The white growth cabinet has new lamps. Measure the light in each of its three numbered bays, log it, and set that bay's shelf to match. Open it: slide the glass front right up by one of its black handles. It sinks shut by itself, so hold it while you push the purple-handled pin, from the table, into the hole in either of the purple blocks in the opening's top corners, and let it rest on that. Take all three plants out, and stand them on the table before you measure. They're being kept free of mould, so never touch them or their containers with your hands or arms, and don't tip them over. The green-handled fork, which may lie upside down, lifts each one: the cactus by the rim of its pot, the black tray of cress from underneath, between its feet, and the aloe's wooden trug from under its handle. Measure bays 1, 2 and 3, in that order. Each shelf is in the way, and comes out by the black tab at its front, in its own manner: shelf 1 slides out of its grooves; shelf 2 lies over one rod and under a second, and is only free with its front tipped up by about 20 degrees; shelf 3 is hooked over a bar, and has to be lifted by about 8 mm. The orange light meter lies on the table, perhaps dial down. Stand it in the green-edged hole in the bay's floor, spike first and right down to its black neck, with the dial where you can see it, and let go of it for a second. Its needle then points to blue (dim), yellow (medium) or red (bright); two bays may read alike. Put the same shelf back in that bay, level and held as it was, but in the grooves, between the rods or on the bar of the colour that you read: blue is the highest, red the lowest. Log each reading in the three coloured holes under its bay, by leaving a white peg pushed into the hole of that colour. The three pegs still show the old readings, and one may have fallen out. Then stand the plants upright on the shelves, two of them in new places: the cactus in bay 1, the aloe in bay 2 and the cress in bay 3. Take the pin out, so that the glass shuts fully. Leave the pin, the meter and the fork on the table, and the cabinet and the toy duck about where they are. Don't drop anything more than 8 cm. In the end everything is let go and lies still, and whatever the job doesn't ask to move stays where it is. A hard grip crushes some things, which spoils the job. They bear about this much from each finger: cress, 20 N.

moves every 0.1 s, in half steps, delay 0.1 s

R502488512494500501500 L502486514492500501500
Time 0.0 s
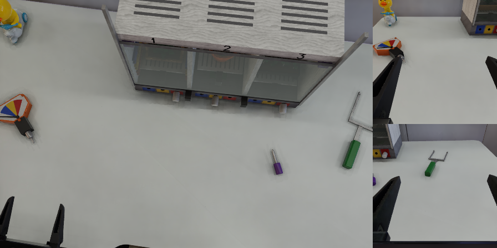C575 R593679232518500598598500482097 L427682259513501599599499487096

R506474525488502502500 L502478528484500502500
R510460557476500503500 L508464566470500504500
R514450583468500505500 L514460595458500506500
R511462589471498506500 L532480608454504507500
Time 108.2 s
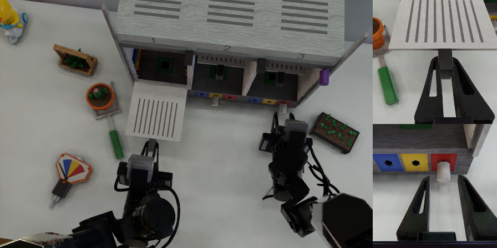C575 R557705311510534593599500489031 L482689290511534593599500489014

hold
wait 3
L499500508500498500490
L501500518
L502498528502498498490
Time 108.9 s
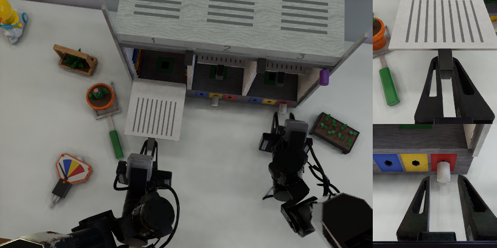C575 R557705311510534593599500489031 L481689291510534594599501489014

L505498534
L507498531
L506498527
L506496515
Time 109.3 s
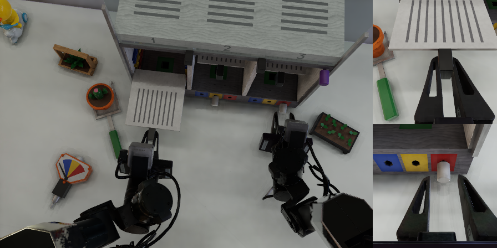C575 R557705311510534593599500489031 L482689297509533594599501490014

L503496506
L504496501
L502498502
L502498502
L502496502
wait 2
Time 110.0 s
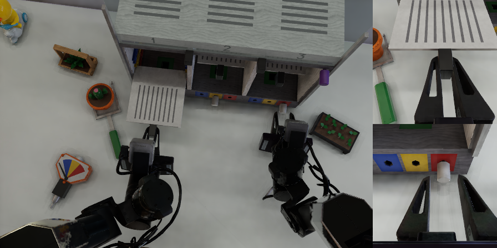C575 R557705311510534593599500489031 L482689298509533594599500490014

hold
hold
L500500516
L503500532
L502500556
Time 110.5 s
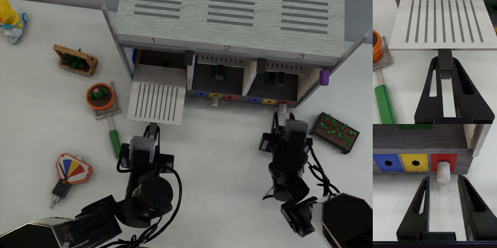C575 R557705311510534593599500489031 L483689300510533594599500490014

L507500572
L506500580
L508500580
L508502580
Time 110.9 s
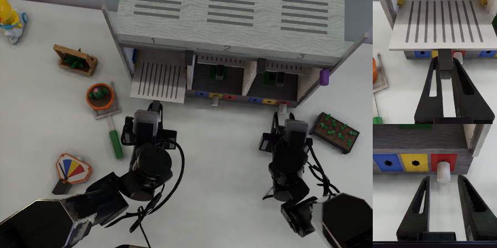C575 R557705311510534593599500489031 L484689313510533594599500489014

L507504578
L506504570
L507506562
L506504542
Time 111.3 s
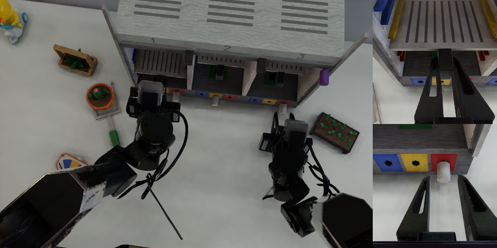C575 R557705311510534593599500489031 L485689327510533594599500490014

L504504526
L502502512
L501500504
hold
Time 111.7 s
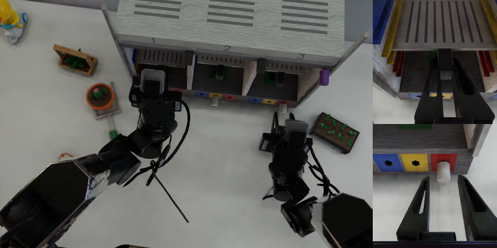C575 R557705311510534593599500489031 L486689332509533594600500490014

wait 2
L500502500498500500518
L500504500498500500518
L500504500498502500515
hold
